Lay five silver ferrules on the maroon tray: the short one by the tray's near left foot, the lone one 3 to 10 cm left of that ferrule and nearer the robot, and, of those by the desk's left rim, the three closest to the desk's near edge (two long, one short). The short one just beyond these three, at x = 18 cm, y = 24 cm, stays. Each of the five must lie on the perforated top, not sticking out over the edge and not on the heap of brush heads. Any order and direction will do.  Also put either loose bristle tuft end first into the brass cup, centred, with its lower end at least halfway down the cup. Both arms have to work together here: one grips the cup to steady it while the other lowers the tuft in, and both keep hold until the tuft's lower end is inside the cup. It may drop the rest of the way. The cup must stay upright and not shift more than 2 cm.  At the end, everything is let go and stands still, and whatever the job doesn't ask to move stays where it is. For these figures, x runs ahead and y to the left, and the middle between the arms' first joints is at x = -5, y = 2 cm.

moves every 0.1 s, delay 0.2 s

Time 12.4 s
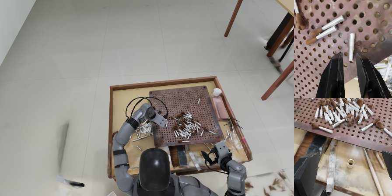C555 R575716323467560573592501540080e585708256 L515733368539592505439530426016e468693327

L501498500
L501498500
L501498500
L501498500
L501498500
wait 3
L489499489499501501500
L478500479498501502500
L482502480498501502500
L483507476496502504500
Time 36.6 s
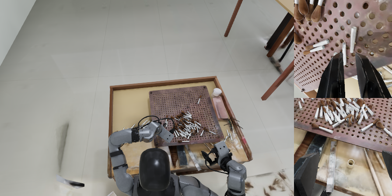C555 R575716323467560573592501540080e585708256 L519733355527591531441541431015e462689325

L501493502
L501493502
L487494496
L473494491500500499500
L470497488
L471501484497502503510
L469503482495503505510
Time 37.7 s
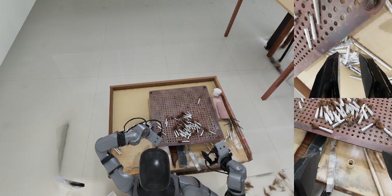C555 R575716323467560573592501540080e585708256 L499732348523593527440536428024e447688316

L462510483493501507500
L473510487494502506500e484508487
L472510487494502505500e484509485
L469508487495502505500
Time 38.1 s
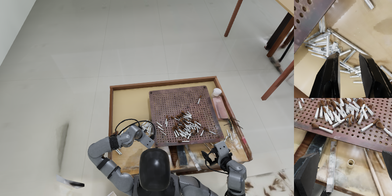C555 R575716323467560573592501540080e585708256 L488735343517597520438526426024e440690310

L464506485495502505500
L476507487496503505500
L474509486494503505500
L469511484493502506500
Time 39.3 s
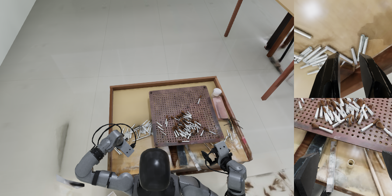C555 R575716323467560573592501540080e585708256 L461741332504600505432506427024e429694292

L491508494496499502500
L492508494496499501500
L493508494497499501500
L493508495497500501500
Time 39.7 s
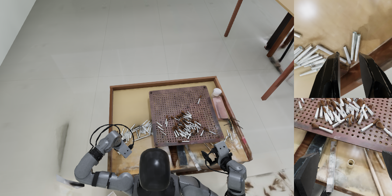C555 R575716323467560573592501540080e585708256 L458742331502600503432503427024e429695291

L494508495497500501500
L494507494496500501500
L496505495497499500500
L497504496
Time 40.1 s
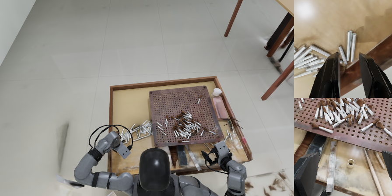C555 R575716323467560573592501540080e585708256 L456744330500600502431501427024e429695290

L498504496
L499504496
L499503496
L499503496
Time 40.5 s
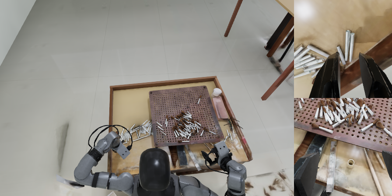C555 R575716323467560573592501540080e585708256 L456744330500600501431501427024e428695290

L499503496
L499503496
L499503496
L499503497
L499502498
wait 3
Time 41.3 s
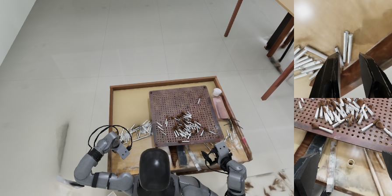C555 R575716323467560573592501540080e585708256 L455745329500600500432500427024e428695290

L500514500500501500500
L500527500500502500500
L500522501
L501515501
L501511501
L501510500
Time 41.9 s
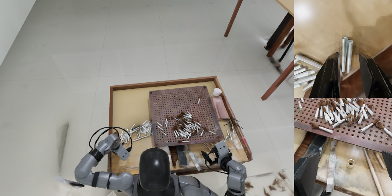C555 R575716323467560573592501540080e585708256 L455752330501600499431500427024e428696291

L501507500
L502504500500501500476
L501503500500501500476
L502503499500500499489
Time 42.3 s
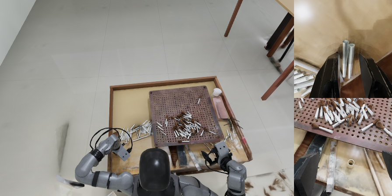C555 R575716323467560573592501540080e585708256 L455754330500600500431500428012e428696291

L502503499500501500490
L503503499499501500490
L502503499499501500490
L501497499
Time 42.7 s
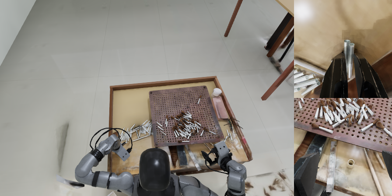C555 R575716323467560573592501540080e585708256 L455754330500600500431500428011e428696291

L502491498
L502479499
L503468500
L503475502
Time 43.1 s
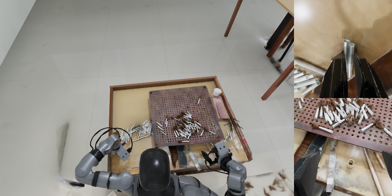C555 R575716323467560573592501540080e585708256 L455752329499600498431498428011e428696291

L502488501
L501496501
L502497502
L502497502
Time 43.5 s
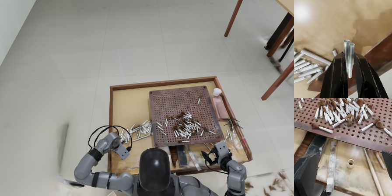C555 R575716323467560573592501540080e585708256 L455747329500600498430498428011e428695290

L502497502
L502497502
L502497502
L502497502
L501498502
L501498501
hold
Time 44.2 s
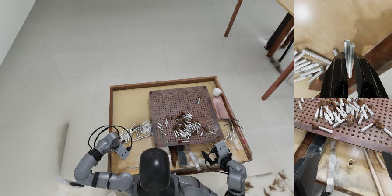C555 R575716323467560573592501540080e585708256 L455746329500600499430499428011e428695290

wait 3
L514494504502499498490
L528489506504499497490
L533487507504499496490
L534486506504498496490
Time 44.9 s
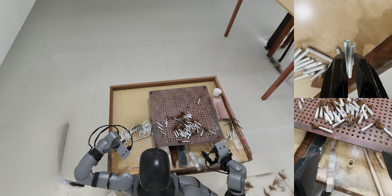C555 R575716323467560573592501540080e585708256 L459744331502600501431502428011e429695292

L535485507504497496490
L537484508504497496490
L525490505503498497490
L524490506503497497490
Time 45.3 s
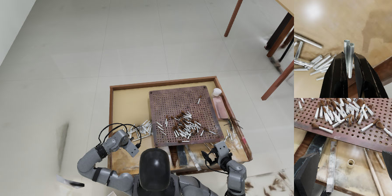C555 R575716323467560573592501540080e585708256 L473739333506600506431509428011e432693300

L529487507504497497490
L536484509505498496490
L524489507503497497490
L524490508503496497490
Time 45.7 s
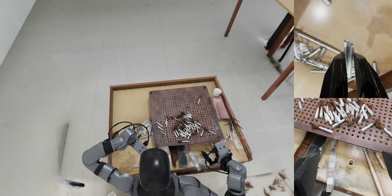C555 R575716323467560573592501540080e585708256 L484734335509599510432514428011e437690307

L530488510504496496490
L537486511506497496490
L525489510504497496490
L525492511504496496490
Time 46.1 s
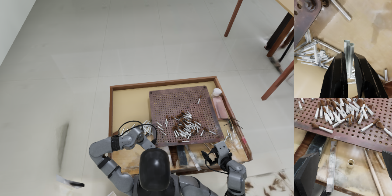C555 R575716323467560573592501540080e585708256 L493732336512599512433517428011e444687313

L531494512505496496490e526490511
L540495512506497496490e534490514
L524497511504496497490
L523501512503495497490
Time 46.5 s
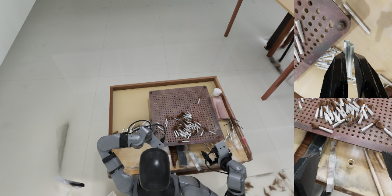C555 R575716323467560573592501540080e585708256 L506729338517597518434525429011e454685319

L529502513504496497490
L531502512504497498490
L526507513504496498490
L521511513503497499490
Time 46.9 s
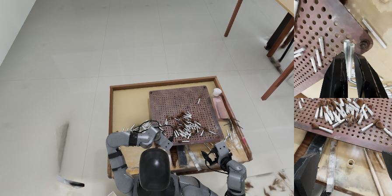C555 R575716323467560573592501540080e585708256 L517730340519596519436527428011e464684323

L514510511503497499490
L506509511503497500490
L503511509503498500490
L501509508503499500514
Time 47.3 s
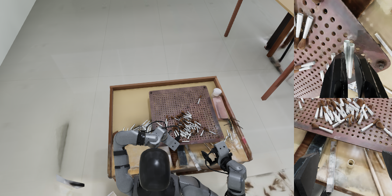C555 R575716323467560573592501540080e585708256 L523733341520596520437528427011e470686325

L500505507503499500514
L499499506503499501510
L498497505
L497488505
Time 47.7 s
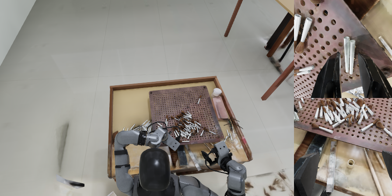C555 R575716323467560573592501540080e585708256 L524736342521596521438529427023e471687325

L497479506
L498483506
L499491504
L500496503
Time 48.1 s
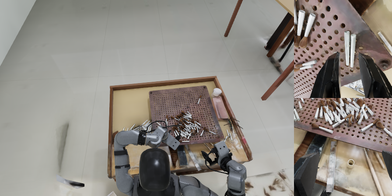C555 R575716323467560573592501540080e585708256 L523732343519596522438528427023e471686325

L501496504
L501496503
L501496503
L501496503
L501496503
L501496504
L501497503
L500497503
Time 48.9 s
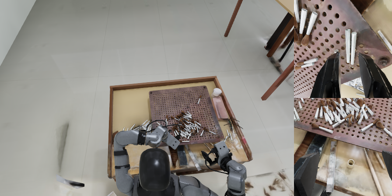C555 R575716323467560573592501540080e585708256 L523732343519596521438529427023e471685324

L500497503
L500498503
L500498503
L500498503
L500498503
L500498503
L500498502
L500499502
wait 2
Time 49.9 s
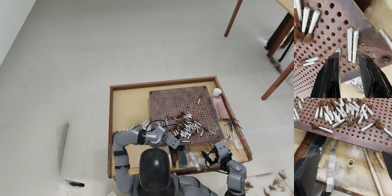C555 R575716323467560573592501540080e585708256 L523731344519595523438530427023e470685324

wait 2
L498500493500505501500
L496500485501511502500
L496500481502519504500
L497500481502523505500
L498500483502524505500
L497502483502524505500
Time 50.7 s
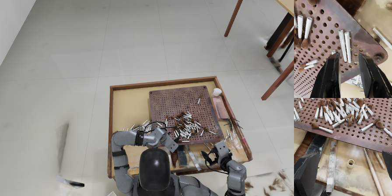C555 R575716323467560573592501540080e585708256 L522731339520596521426529440023e468684324

L496502483502524506500
L496502483501524506500
L496503484501525506500
L496502484502525506500
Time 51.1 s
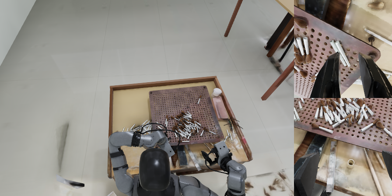C555 R575716323467560573592501540080e585708256 L521730334521596518411526464023e464684323

L496502483502524506500
L496502483501524505500
L496503483501524505500
L496504483501524505500
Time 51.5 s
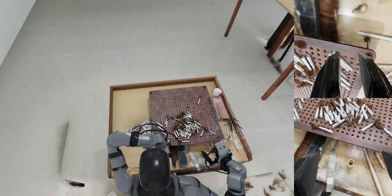C555 R575716323467560573592501540080e585708256 L520730329520597515403521492023e463684322

L496505483501524506500
L495506484501524506500
L496509485501524506500
L497511486501524505500
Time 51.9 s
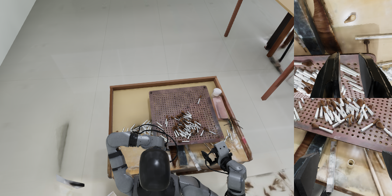C555 R575716323467560573592501540080e585708256 L518731324518598513403515520023e462685323

L497513488500524505500e505501502
L498513490500524505500e506500502
L497517492500523507500
L496518494500523507500
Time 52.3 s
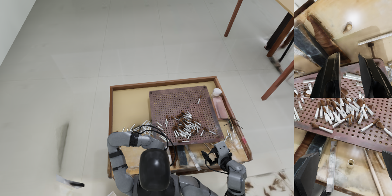C555 R575716323467560573592501540080e585708256 L518734320517598511413510548023e463686324

L496518496500522507500
L497516497500520506500
L497513497500515505500
L497511498499510504500
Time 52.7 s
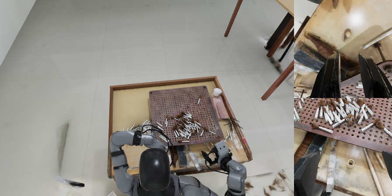C555 R575716323467560573592501540080e585708256 L518738319515599509427504568023e466687325

L497511497499506503500
L497511497498505503500
L497511496498505503500
L497511496498505503500
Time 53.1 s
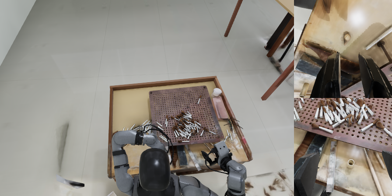C555 R575716323467560573592501540080e585708256 L518741319513599510436501577023e468690326

L497509497498503503500
L497506496498502503500
L497505496498501502500
L497504496498500502500
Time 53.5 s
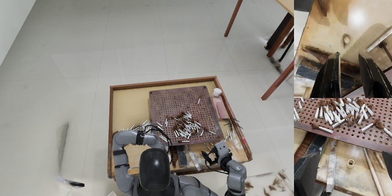C555 R575716323467560573592501540080e585708256 L518743319512599509440500580023e469691326

L497504496497500502500
L497504495497500502500
L497504495497500502500
L497504495497500502500
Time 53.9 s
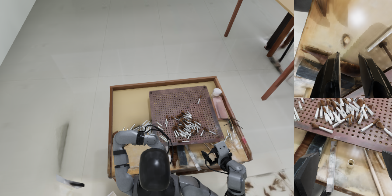C555 R575716323467560573592501540080e585708256 L518743320512599510440500580023e469691326

L497504495497500502500
L497504495497500502500
L497504495497500502500
L497504495497500502500
L498503496
L498502497
L499501498
hold
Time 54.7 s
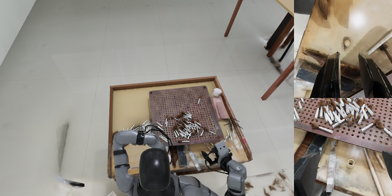C555 R575716323467560573592501540080e585708256 L517744319511599508440500580023e469691327

hold
L501509500
L503516502
L505521505
L506521507
L504518506
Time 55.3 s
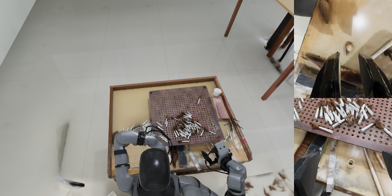C555 R575716323467560573592501540080e585708256 L518748318511599506440502580023e470694328

L503515505
L502510504
L501507503
L501503502501500500495
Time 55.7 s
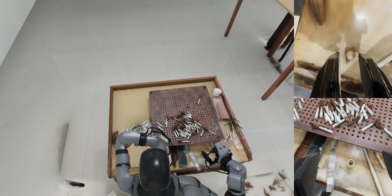C555 R575716323467560573592501540080e585708256 L519754320511599506440502580023e471698328

L500503501501500500495
L500503500500500500495
L500503499500500500495
L500503499500500500495
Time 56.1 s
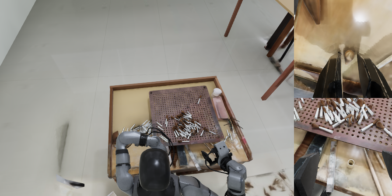C555 R575716323467560573592501540080e585708256 L519754320511599507440501580019e472698328

L500503498499500500495
L500503498499500500495
L500503497499501500495
L500503497499501500495
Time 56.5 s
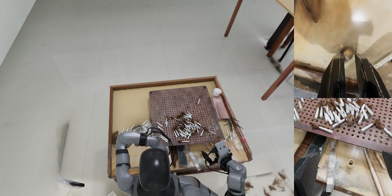C555 R575716323467560573592501540080e585708256 L519754321511599508439500579012e472698328

L500503497499501500495
L500503497499501500495
L500503497499501500495
L500503497499501500508
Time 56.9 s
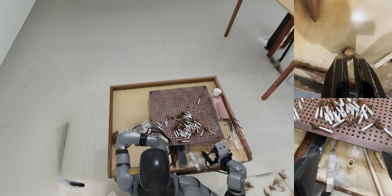C555 R575716323467560573592501540080e585708256 L519754321511599509439500579009e471698328

L500503496
L500497496
L500491497
L498479496
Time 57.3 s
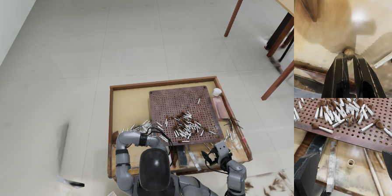C555 R575716323467560573592501540080e585708256 L519754321511599508439500579009e471697328

L496468496
L498475495
L501488495
L502496497
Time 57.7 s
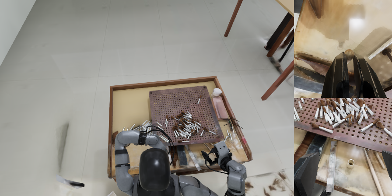C555 R575716323467560573592501540080e585708256 L518747320510599508439500579009e471693327

L502496499
L502497499
L502497500
L502497500
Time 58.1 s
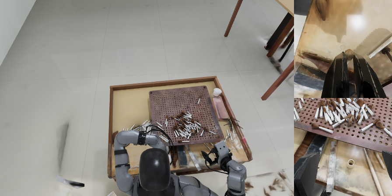C555 R575716323467560573592501540080e585708256 L518746319510599507439500580009e470692327

L502497500
L502497500
L502497500
L502497500
L502497500
L501498500
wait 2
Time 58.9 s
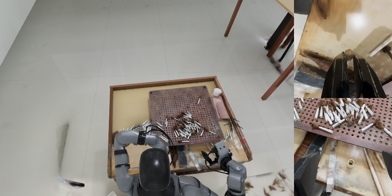C555 R575716323467560573592501540080e585709256 L518746319511599507440501580009e470692327

hold
R504512499503494502460 L502497500496493500500
R507525498506487504460 L504495499492486501500
R512536498508483503470 L506494500490480501500
R510540498507481502488 L505495499489479502500
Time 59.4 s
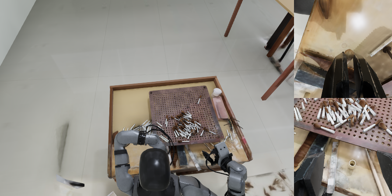C555 R576719322460556573589504545047e584712254 L519744319511599504435504576009e470692327

R506529498504487501500 L502498499492485502500
R504530498503488501500 L503498500492486502500
R504533498505487502500 L504498500492485502500
R505530498504489502500 L503499501493487502500
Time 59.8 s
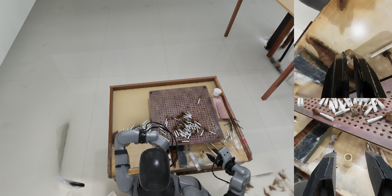C555 R579730322446548569580503560036e581720252 L521742319510599496422510561009e471691327

R502530498503491501500e500504504 L504498500492485501500
R500531498502492501500e501503504 L505498500490483501500e501495498
R499528500503494501500 L506497500489480501500e501495498
R498522501503496501500 L507497500488479500500
